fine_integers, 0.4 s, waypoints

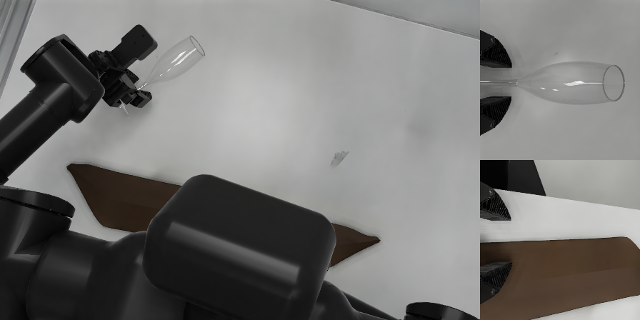R 84 64 30, -2 45 -89, 100 5 1, 52. L 367 308 38, 25 -17 -95, -58 -81 0, 36. Camera 59 -5 1301, 17 5 -98, 27 -96 0
8375,6356,2970,-19069,-20092,-4643,5210,36706,30812,3781,28761,-9222,4441,3573

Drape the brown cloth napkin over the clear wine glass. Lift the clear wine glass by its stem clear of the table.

8393,6361,2064,-19067,-20041,-4650,5191,37097,30474,2337,28718,-9168,4464,2408
